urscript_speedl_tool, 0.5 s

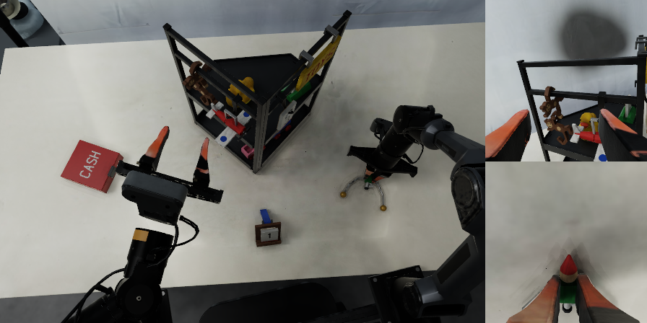R 325 859 245, -9 97 -25, 94 0 -35, 16. L -96 512 203, 26 0 97, 95 16 -26, 60. Camera 874, -1 95 31, 100 1 0

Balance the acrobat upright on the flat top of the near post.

speedl(in_tool([-0.026, -0.005, -0.080, 0.00, 0.02, -0.01]), a=5) # right
rq_move(231) # right
speedl(in_tool([0.000, 0.000, 0.000, 0.00, 0.00, 0.00]), a=5) # left
rq_move(101) # left
